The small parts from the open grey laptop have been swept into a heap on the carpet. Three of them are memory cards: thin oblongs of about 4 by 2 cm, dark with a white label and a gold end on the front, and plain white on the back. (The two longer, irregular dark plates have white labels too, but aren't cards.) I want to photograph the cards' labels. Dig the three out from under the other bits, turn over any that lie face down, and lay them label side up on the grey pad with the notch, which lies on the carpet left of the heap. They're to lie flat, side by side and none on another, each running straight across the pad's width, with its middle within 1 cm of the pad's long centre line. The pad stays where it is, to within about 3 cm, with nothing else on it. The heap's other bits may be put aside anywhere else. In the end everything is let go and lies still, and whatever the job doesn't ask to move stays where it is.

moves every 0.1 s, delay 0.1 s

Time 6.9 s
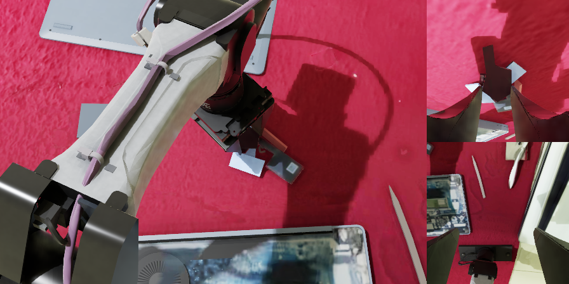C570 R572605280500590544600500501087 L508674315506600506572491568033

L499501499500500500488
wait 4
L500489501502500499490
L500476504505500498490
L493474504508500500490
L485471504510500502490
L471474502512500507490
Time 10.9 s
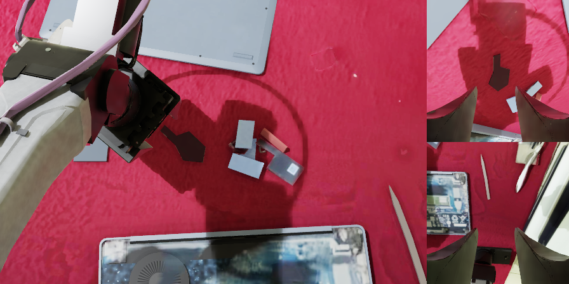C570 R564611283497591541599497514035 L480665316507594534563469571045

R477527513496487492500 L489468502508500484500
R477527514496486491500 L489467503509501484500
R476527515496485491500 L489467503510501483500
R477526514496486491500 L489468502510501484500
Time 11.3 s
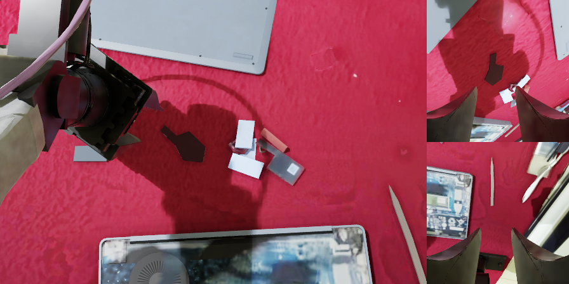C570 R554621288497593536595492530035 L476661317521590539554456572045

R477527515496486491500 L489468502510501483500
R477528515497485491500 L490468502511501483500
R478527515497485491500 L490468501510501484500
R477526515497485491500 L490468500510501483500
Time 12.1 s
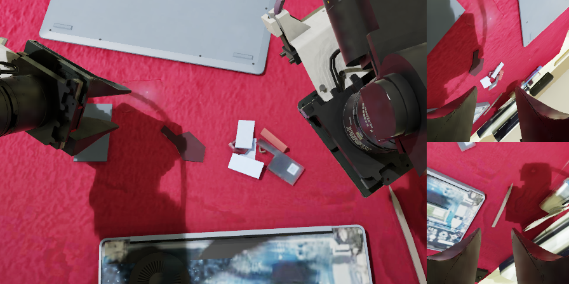C570 R537639296501597525579483559035 L469655319547573549534434567045

R473520520500484493500 L490475501508500482500
R471518522501484493500 L490474500508501482500
R471517524501484493500 L490475500508501482500
R472516524501484494500 L490478499507501482500
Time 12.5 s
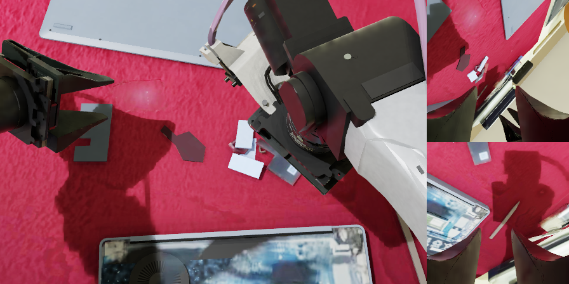C570 R528649299505598521566481572035 L465651320557560556521424561045

R471518523500484494500 L489480499506501482500
R470519523500483494500 L489482499506501481500
R470518523501484494500 L489484499506502481500
R473518520500485494500 L488485497504502481500
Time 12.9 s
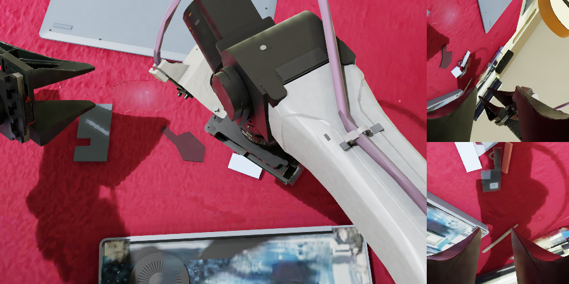C570 R519658304508598517553481583035 L462647322565545561508416554045

R477515518501487495500 L489485497504502482500
R480512516501488496500 L489485496504502483500
R483509513501490497500 L491487496502502485500
R487508510501492497500 L491489495501502487500
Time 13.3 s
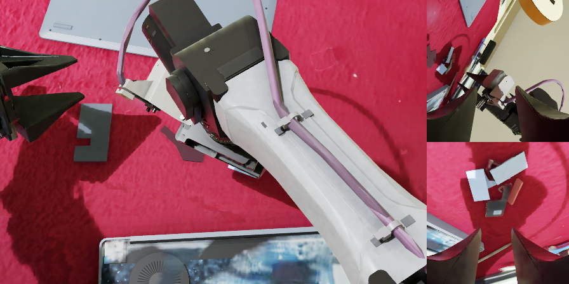C570 R513665308510598516542481589035 L459644323572531562495413549045

R491507507501495498500 L491490496501502488500
R493506505501496498500 L491490496501502489500
R494505505501497499500 L491491496501502490500
R493506505502497499500 L492492496501502491500
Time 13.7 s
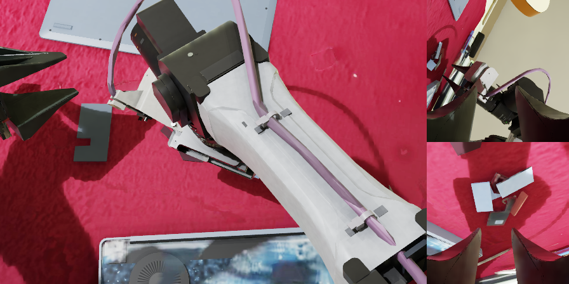C570 R512668307512598514538482591035 L457643323575522562488412546045

R493507505502497499500 L491493496500501492500
R494508504501497499500 L491493496500501492500
R496508502500497498500 L491494497500501493500
R497507502500497498500 L493495497499501495500
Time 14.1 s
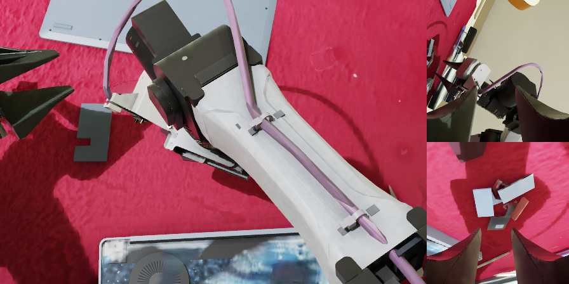C570 R511669308511598515537482591035 L456641323577516562483412544045

R496505503 L494497496498500496500
R497504503 L494496496
R497503503 L494496497
R497503503 L494496498
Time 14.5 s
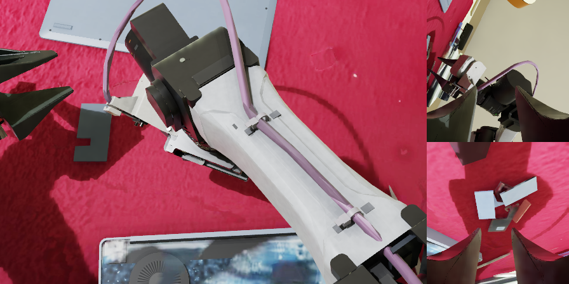C570 R510670308512598514537482591035 L456642323577515561480414546045

R497503503 L494495498
R497503503 L493496498
R497503503 L494496498
R497503503 L494496498
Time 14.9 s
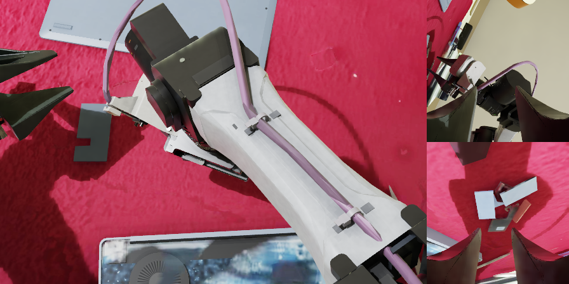C570 R510670308512598515536482591035 L456642323577515561480414547045

R498502503 L493496498
R499500503 L494496498
R499499503 L494496498
R499498503 L494496498
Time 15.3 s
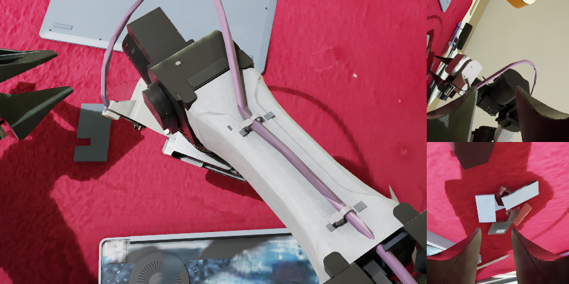C570 R510671308513598515535482592035 L456641323577515561480414547045

R498498503 L494496498
R498498503 L494496498
R498498503 L494496498
R498498503 L497497498
R498497503 L499497499
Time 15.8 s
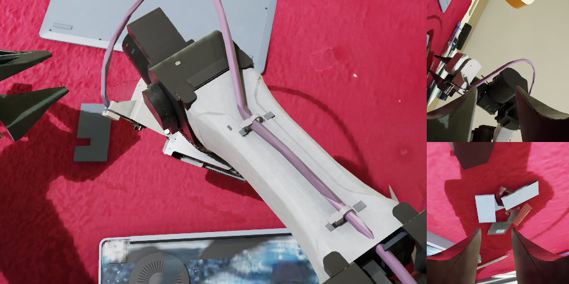C570 R510671308513598515535482592035 L455641323577515562480414546045

R498497503 L500497499
R498497503 L500497499
R498497503 L500497499
R498497503 L500497499
R498497503 L500497499
R498497503 L499497499
R498497503 L499497500
R499498502 L499497500
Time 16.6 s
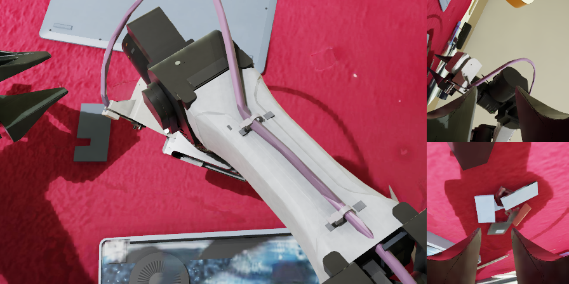C570 R510671308513598515535481592035 L455641322577515562479414546045

L500497500
L500498500
L500497500
R499502500500501502500 L500497500
R498505500499501504500 L500497500
R499508498497502505500 L500497500
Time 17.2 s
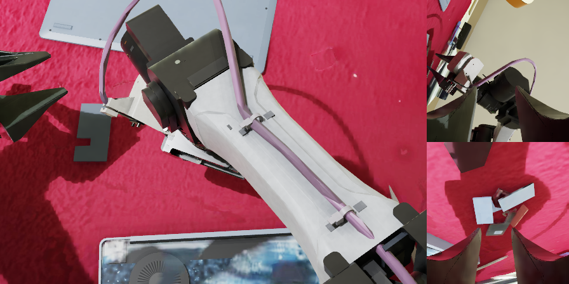C570 R509671309511598517535480591035 L455641322577515562479414546045

R501508495496502504500 L500497500
R500511493495502504500 L500498500
R501513492494502505500 L500498500
R502516491493502506500 L500498500
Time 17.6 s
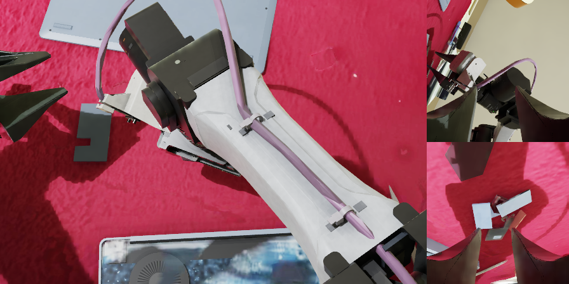C570 R507671310508598518536481591035 L455641322577515562479414546045

R504516490493502505500 L500498500
R507516490493502502500 L500497500
R507516490493502501500 L500498500
R507516490493502500500 L500498500
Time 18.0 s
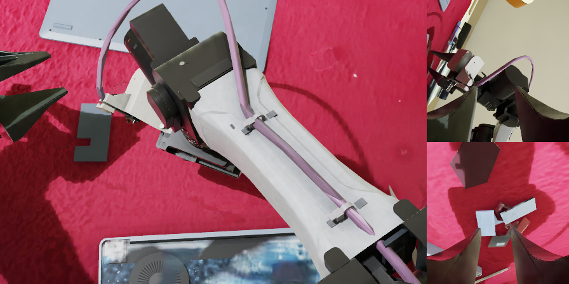C570 R507673310505599516536484592035 L455641322577515562479414546045

R508518490493502500500 L500498500
R508518490493502499500 L500498500
R508516490493502500500 L500498500
R509517490493502499500 L500498500
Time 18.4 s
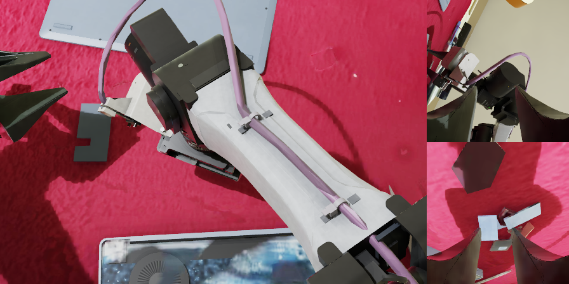C570 R507676309506599514536485592035 L455641322577515562479414546045

R509518490493502499500 L500498500
R509519490492502499500 L500498500
R500500500500500500500 L500498500
L500498500
L500498500
L500498500
R502501500499501501474
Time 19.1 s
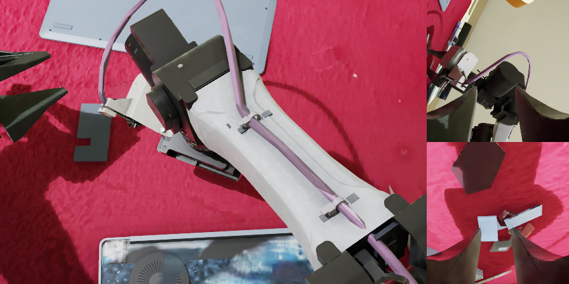C570 R507676309506599514536485592035 L455641322577514562480414546045

R501501500499501500474
R500502498499500501486
R500503497
R501503496
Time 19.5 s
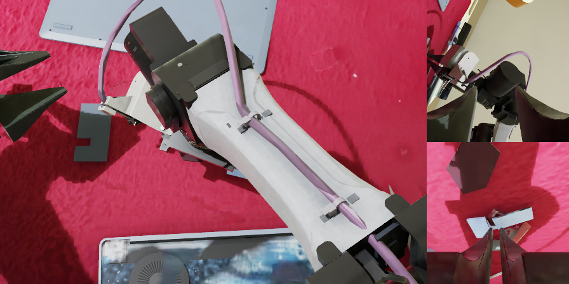C570 R507675310506599516536483592008 L455641322577514562480413546045

R501503496
R501503496
R501503496
R501503496
R500503496
R500503495
R500503496
R500503496
R500503496
R500503496
R500503496
R501503496
R501503496
R501503496
R501503496
R501503496
R500494497500500501500
R499484499502500503500
R497478495501497504526
R495472490500493505526
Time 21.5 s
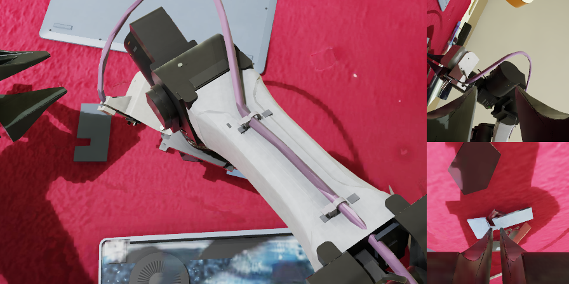C570 R506675309505599515536485592018 L455641322577514562480413546045

R495467485499488506515
R495464482498484506500
R497474486499487504500
R498485493500491503500
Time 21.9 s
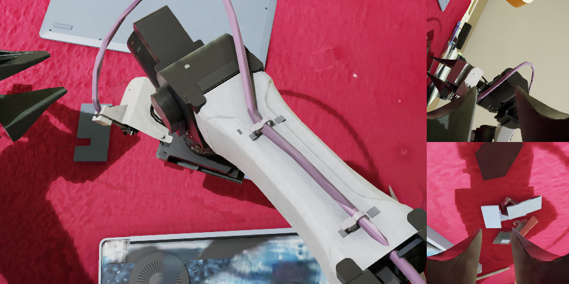C570 R506670306498599511527490596033 L455641322577514562480413546045

R500494495500495501500
R501496497500497500500
R501496499
R501498501
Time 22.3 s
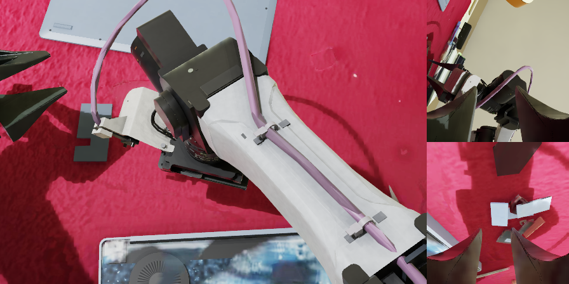C570 R506671304498600508523493597033 L455641322577514562480413546045

R502500501501499500500
R502498501
R501496501
R501496500
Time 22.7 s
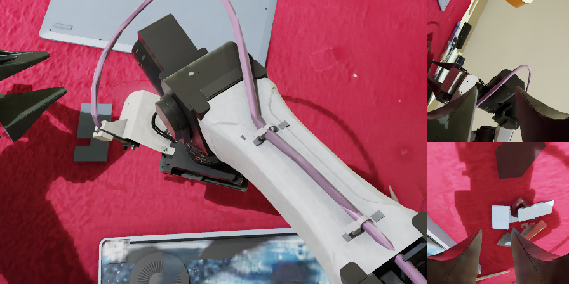C570 R506673304497600508523493597033 L455641322577514562480413546045

R501496500
R501495501
R501495501
R501494501
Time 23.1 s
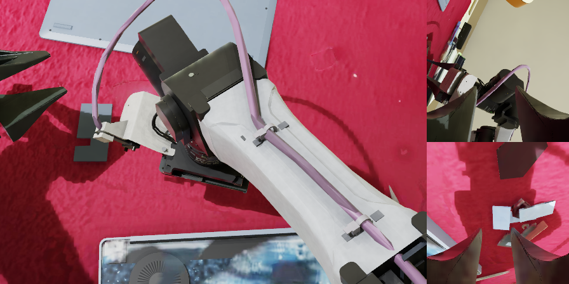C570 R506673303497600507522493597033 L455641322577514562480413546045

R501494501
R501494501
R501494501
R501494501
R501494501
R501494501
R501494501
R501495501
R501494501
R501494502
R500494502
R500494502
R500494502
R501494502
R501494502
R500494502
R500494502
R501494502
R501494502
R501497503
R502500503
R502500502
R502502501501501500500
R503503502
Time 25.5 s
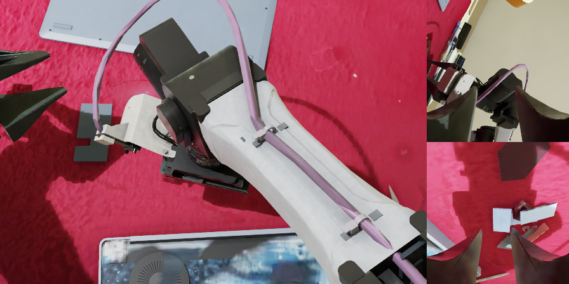C570 R506674303497600507522493597033 L455641322577514562480413546045

R502501503
R503499502
R502498503
R502498503
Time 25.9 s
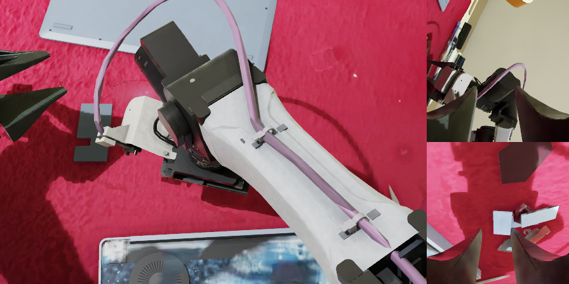C570 R506675303497600508522493597033 L455641322577514562480413546045

R502498503
R502498503
R502498503
R502498503
R502498502
R502498502
R501498501
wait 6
R500500503501500501500
R500502506
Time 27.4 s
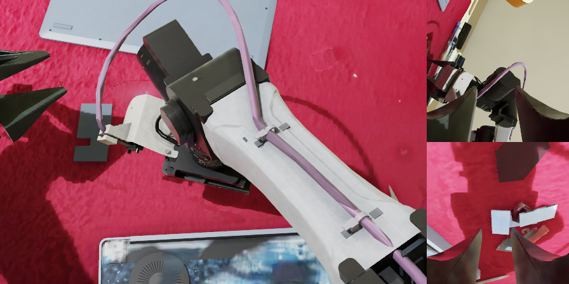C570 R506675304497600509522492597033 L455641322577514562480413546045

R501502505501501501500
R501505502
R501508500498500500500
R501508497
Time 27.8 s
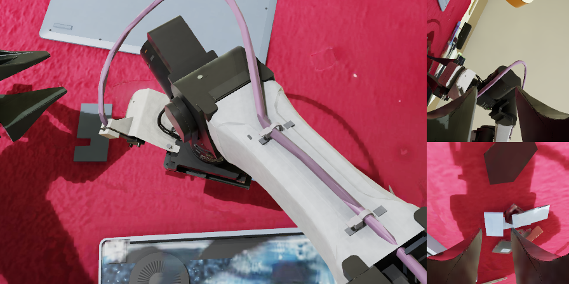C570 R507675306496599510523491597033 L455641322577514562480413546045

R501510497497500498500
R501513496496499498500
R501514496496499498500
R502517495495499497500
R502519495495499497500
R502521494495499497500
R503523494494500496500
R503526493493499496500
R503527493493499496500
R503527493493500496500
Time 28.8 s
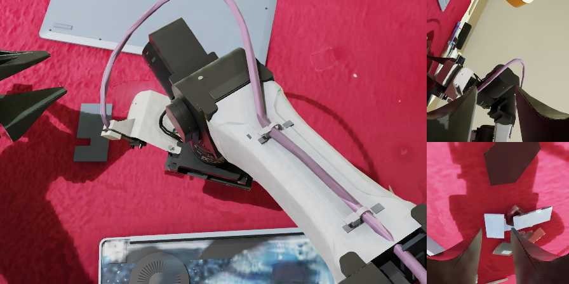C570 R507677305497600509524492597033 L455641322577514562480413546045

R503526493493499496500
R503526492493499496500
R500500500500500500500
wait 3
R500501499500500500476
R500501499500500500476
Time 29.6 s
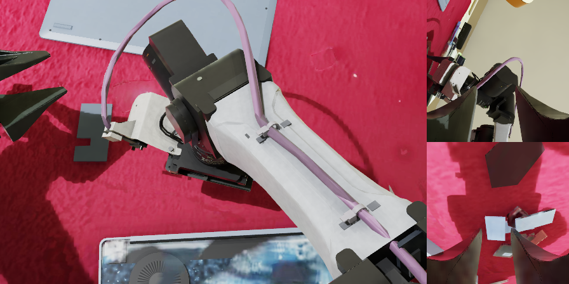C570 R507677305497600509523492597023 L455641322577514562480413546045

R500502499499500500486
R500502499499500500490
R500502499499500500490
R500502499499500500490
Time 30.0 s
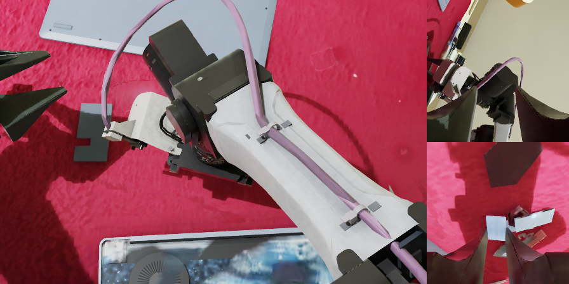C570 R507677305497600509523492597020 L455641322577514562480413546045

R500502499
R500502499
hold
R500502499
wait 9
R498488502502500502490 L506491500502503501521
R497475504505500504490 L513483501504505502521
R495468506507501507490 L519480500504507502511
